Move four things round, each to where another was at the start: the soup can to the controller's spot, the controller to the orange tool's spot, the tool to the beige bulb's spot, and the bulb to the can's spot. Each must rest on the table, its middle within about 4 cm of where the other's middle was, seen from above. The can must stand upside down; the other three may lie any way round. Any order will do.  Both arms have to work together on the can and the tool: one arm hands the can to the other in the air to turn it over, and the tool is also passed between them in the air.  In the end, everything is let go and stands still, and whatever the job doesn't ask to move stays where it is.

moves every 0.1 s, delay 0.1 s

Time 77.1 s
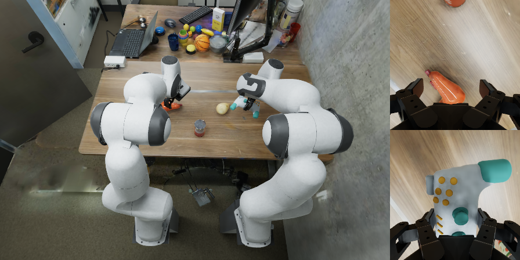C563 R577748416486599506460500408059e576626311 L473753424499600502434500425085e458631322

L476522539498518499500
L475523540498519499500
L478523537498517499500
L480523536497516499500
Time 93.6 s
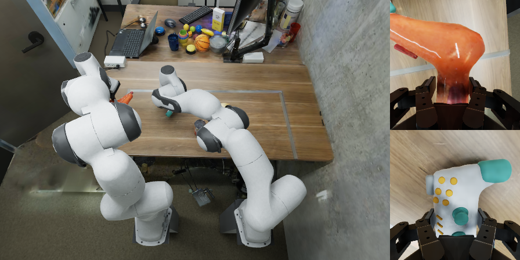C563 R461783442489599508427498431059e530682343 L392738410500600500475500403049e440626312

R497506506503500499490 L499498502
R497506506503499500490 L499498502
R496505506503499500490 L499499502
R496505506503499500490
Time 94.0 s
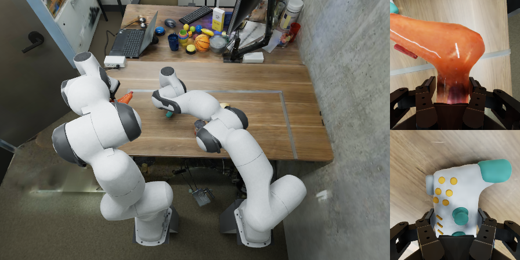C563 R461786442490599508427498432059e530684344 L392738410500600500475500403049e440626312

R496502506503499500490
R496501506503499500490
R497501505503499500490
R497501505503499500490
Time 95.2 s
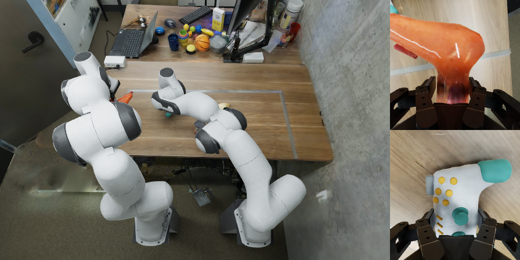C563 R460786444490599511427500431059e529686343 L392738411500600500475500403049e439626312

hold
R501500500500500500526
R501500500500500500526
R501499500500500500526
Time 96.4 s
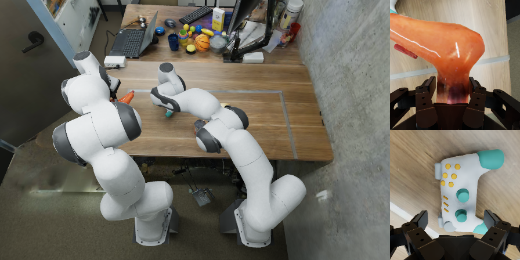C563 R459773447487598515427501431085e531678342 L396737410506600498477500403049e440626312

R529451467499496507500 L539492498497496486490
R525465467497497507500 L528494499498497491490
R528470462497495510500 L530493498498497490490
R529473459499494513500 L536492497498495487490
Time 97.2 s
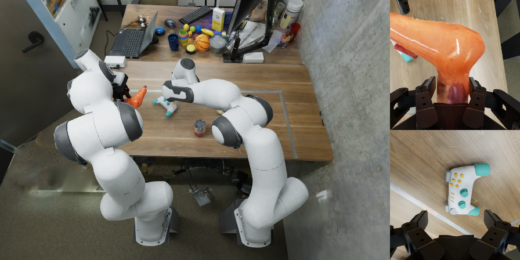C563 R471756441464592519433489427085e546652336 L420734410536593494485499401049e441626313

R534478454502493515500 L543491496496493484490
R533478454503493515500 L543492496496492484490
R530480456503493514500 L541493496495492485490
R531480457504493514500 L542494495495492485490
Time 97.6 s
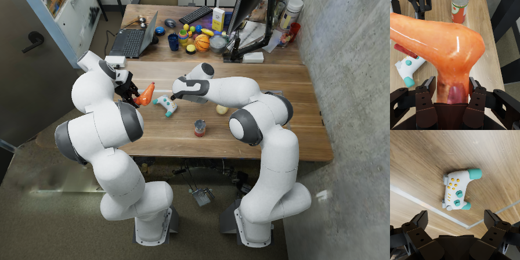C563 R478751435450584520438481424085e557645334 L432731410551586493489499401049e441626313

R531480457505492514500 L543495494494492484490
R529482458505492513500 L541497493494492485490
R530482458505492513500 L542499492493492485490
R530483458505492513500 L543499492493491484490
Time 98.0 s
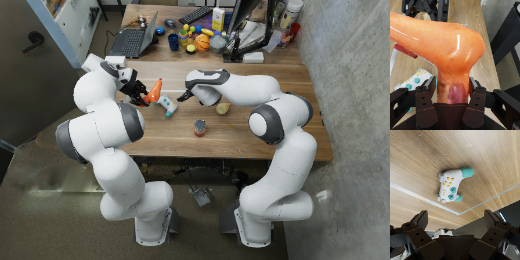C563 R487746430435573522446476420085e571640332 L446728410565575493494497400049e441626313

R526484458504492512500 L541500492493492485490
R526484457504492513500 L541500491493492485490
R526484456505492513500 L543500492493492484490
R524485457505492512500 L540500492493492485490
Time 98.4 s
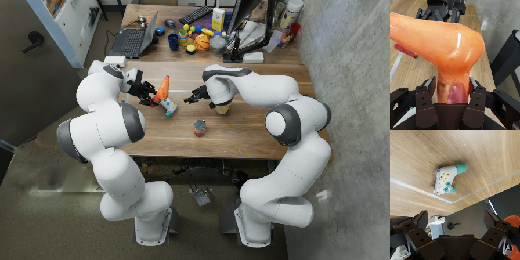C563 R495741425423560522454472416085e581636328 L459725409578562495499494400049e442626313

R525485456505492513500 L542501492492492485490
R525485456505492513500 L543501492492492484490
R523487457505493513500 L541501492492493485490
R523487457506493513500 L543502491492493485490
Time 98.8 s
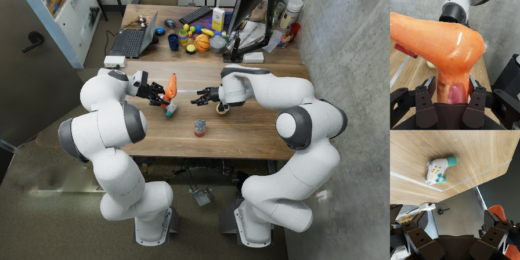C563 R503735420413545520464469412085e588633323 L473722409588547498503490401049e443626313

R523487457506493513500 L544502492492493484490
R521488458505494513500 L542503492492493485490
R520488460505494512500 L540504492492494485490
R517489462505495511500 L536506492493495487490
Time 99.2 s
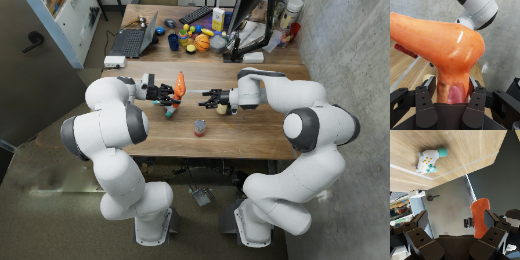C563 R512730413405528517475469408085e593632319 L488719408596529503508484402049e444626314

R514491465504496510500 L531507493493496488490
R511493467503496508500 L526508494494496490490
R508496470503497506500 L521509494495497492490
R505497471503497505500 L517509494496497494490
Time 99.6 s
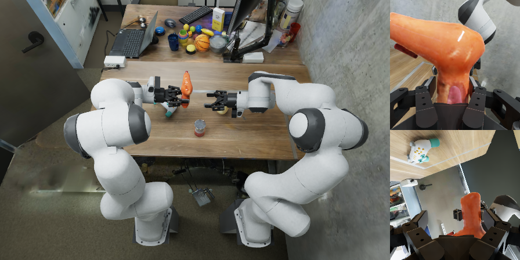C563 R517726409403516515480470406085e596632317 L497717408598517505509479403049e445627315

R503499472502497504500 L514509494496498495490
R502500473502497503500 L512510493496498496490
R502500474502497503500 L511510493496499497490
R502500474502497503500 L511511493496499497490
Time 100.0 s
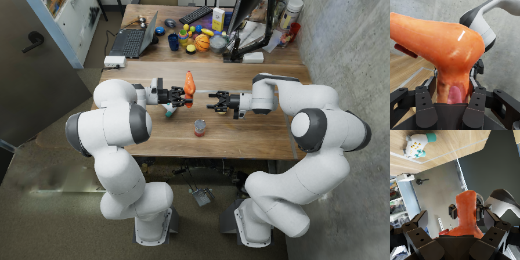C563 R519725408402512515483471406085e598632316 L500717407599512507510477403049e446627316

R502500474502497503500 L511511494497499497490
R501502475501497502500 L510511494497499497490
R499503476501497501500 L507512494497499498490
R497504477501497500500 L504512494497499499490
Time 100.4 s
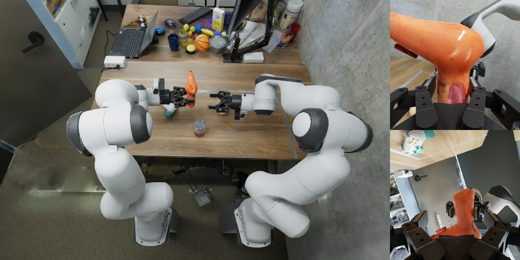C563 R521724407401509514484472405085e598632316 L502716407599509508510476403049e446627316

R496504477501497500500 L502512494497499500490
R496504477500497500500 L502512494
R496505478500497500500 L502512494
R497505480 L502511495
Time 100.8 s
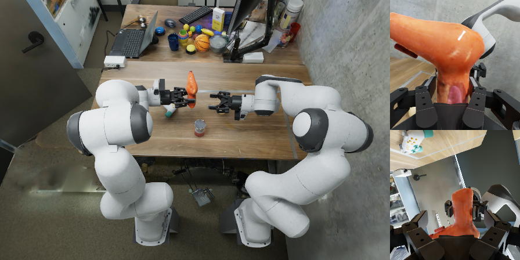C563 R520724405401507513485472405085e598632316 L503717407599509508510475404049e446628317

R499503486 L501509497
R500500492 L501505499
R500498497 L500502501
R500497500 L500501502
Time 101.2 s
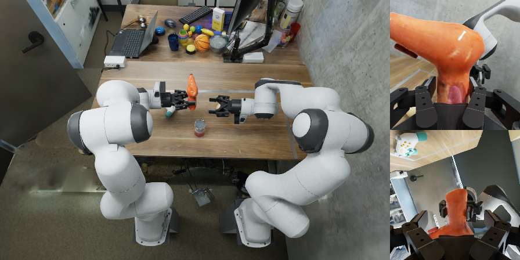C563 R520725401401508512486472405085e598631315 L503719405599508508510473404049e446628317

R499498501
hold
hold
L499498501
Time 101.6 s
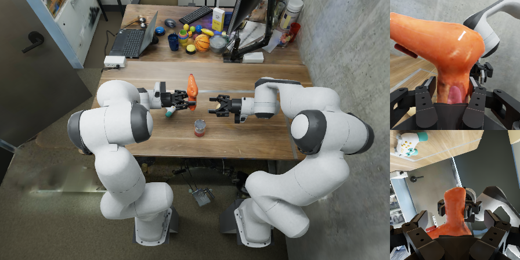C563 R520724401401509512486473405085e596630314 L503720406599509508510473404049e446628317

L499498501
L499498501
L499498501
L499498501
L499498500
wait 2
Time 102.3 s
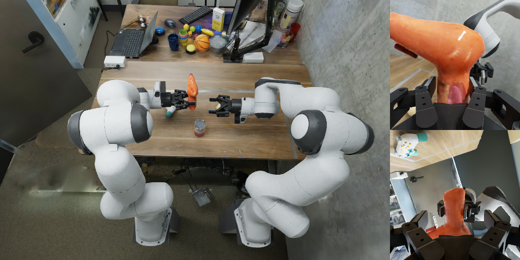C563 R520725401401509512486473405085e596630314 L503719406599509508510474404049e446628317

hold
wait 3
R489502503
R478503505
R465504507
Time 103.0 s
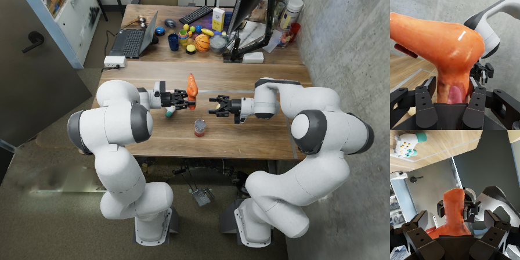C563 R518725400401509511487472405085e597631315 L503719406599509508511474404049e446628317

R459504509
R459503510
R464502510
R474501510
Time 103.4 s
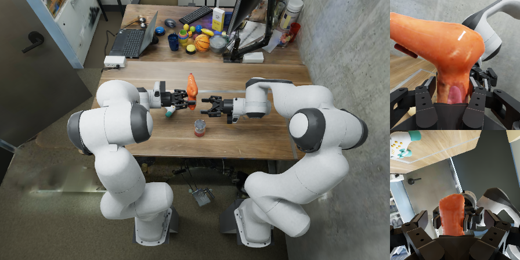C563 R508726401401509510488470405085e596632317 L503719406599509508511474404049e446628317

R480501510503502500500
R484501510503502500500
R486501510503502500500
R486501509503502501500
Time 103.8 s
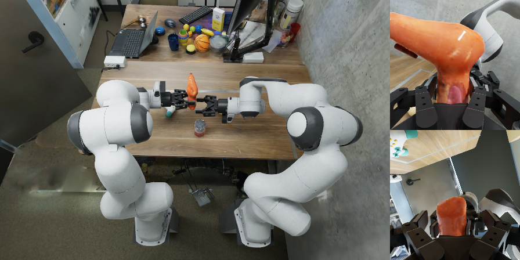C563 R502727402401510510488470405085e595633320 L503719406599509508511474404049e446628317

R486501508503502501500
R486501508503502501500
R486502507504502500500
R488501507504502500500
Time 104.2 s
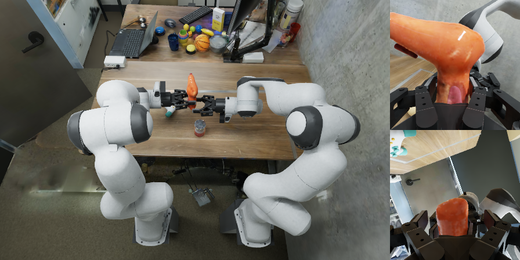C563 R500727402401509510488469406085e595634321 L503719406599509508511474404049e446628317

R491501507504502500500
R494500507504502500500
R496500507504502500500
R496500506504502500500
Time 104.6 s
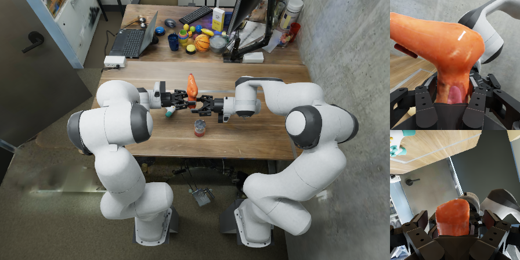C563 R498727402401509510488469406085e594634322 L503719406599509508511474404049e446628317

R496500506504502500500
R496501505503501500500
R497501503
R499501502
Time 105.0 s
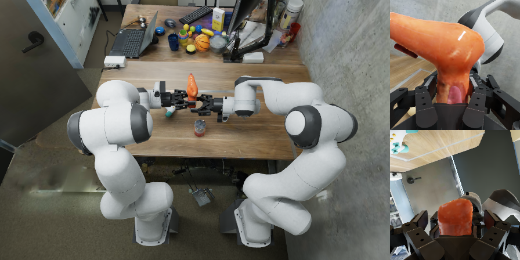C563 R497727404401509511487472405085e594635322 L503719406599509508511474404049e446628317

R501501502
R502501501
hold
hold
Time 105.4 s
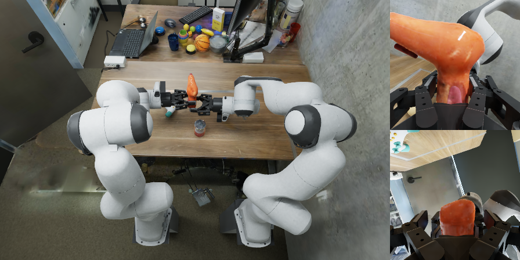C563 R497727404401509512486473405085e594635323 L503719406599509508511474404049e446628317

hold
hold
hold
R500499499500500500460
R500499499500500500460
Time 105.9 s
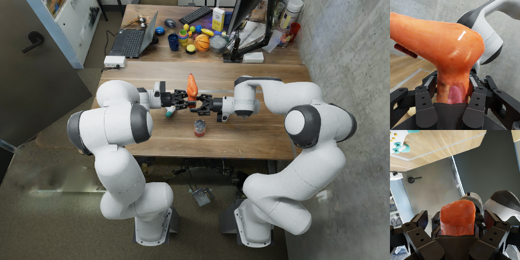C563 R497727404401509512486473405083e594635323 L503719406599509508511474404049e446628317

R500499499500500500460
R500499499500500500460
R500499499500500500460
R501499500500500500460
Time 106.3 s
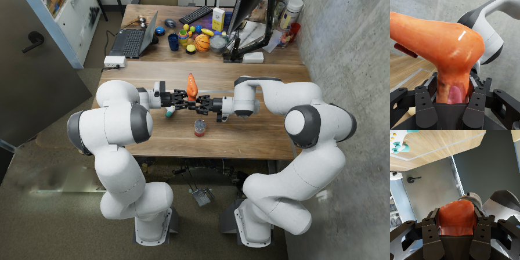C563 R497727404401509511487472405047e594635323 L503719406599509509511474404049e446628317

R501499500500500500460
R501499500500500500460
hold
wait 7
L501500500500501500536
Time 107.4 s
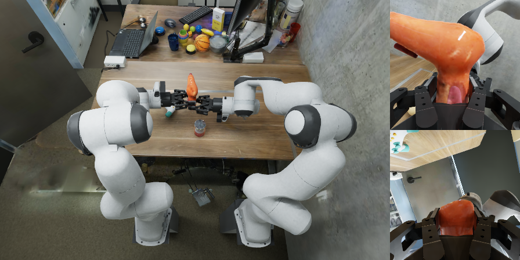C563 R497727404401509511487472405047e594635323 L503719406599509509511474404049e446628317

L501500500500501500536
L500500500500501500536
L499500500500500500530
R511498498 L488500502500499500517
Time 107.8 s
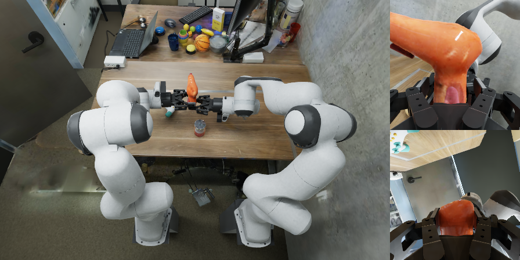C563 R497727404401509512486472405047e594635323 L504719405599509507509474404073e446628317

R521497497 L478500501500499500505
R535499496500500498490 L465498500
R545503493499499494490 L455497500
R547505489499498492490 L453496501
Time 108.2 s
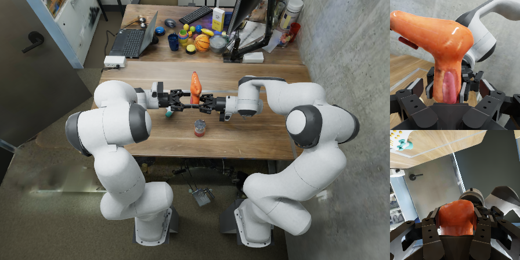C563 R503726406401507513485473405047e595634322 L499719404599509507509473404085e445628316

R547509488497498488490 L453495502
R545511488496498485490 L454495502
R545514489495498483490 L454495503
R532510488496498486490 L466496504
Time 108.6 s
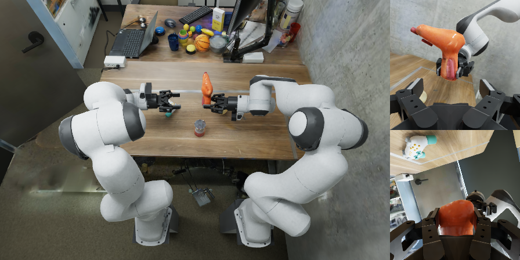C563 R518728406402515514482475405047e596632317 L485718402599509507509473404085e441628316

R533511489496498485490 L472497505
R535514489495498484490 L477498506
R542517490495498482490 L477499505
R534515492495499485490 L481500506
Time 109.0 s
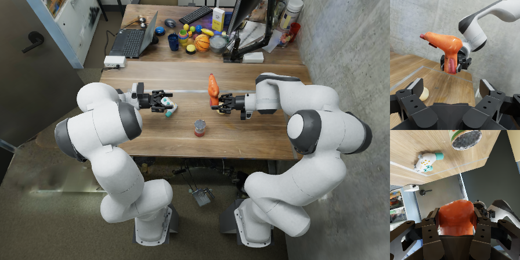C563 R530731406405529513480476405047e594629313 L477716402599509508510473404085e439628315

R536515495495499484490 L485501507
R538516496495499483490 L490502507
R543517498495500481490 L494503508
R534511499496500485490 L495503508
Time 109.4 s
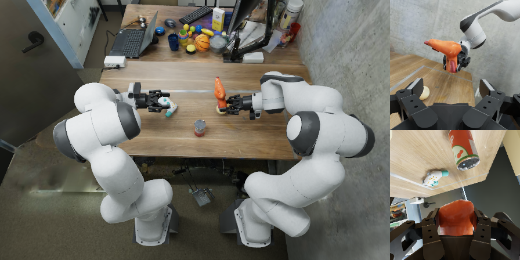C563 R541736405410541511477476405047e593628311 L474716401599509508510474404085e438628315

R536510501496500485490 L495503508
R538512501496500483490 L495504507
R544515502496500481490 L496504506
R534511501497500485490 L498505504
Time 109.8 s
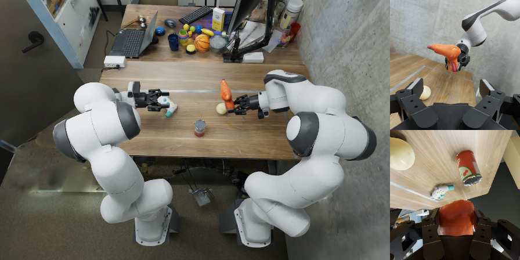C563 R552739405416553510474478406047e592627309 L473715403599509509511474404085e438628315

R536510501497501485490 L500504502
R538512501497501484490 L501502501
R544514502496501482490 L502500500
R534510502496501485490 L502499499
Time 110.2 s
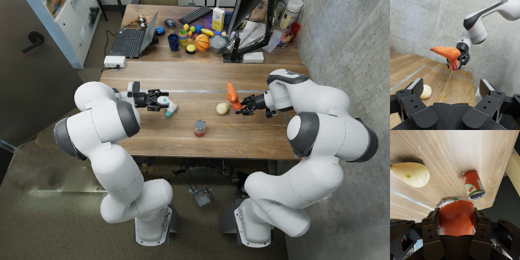C563 R564743406424564510471480406047e593627309 L473717404599509508510473404085e438629317

R536509503497501485490 L501498499
R538511504497500484490 L500498499
R544513504497500482490 L500498499
R533510504497501485490 L500499499
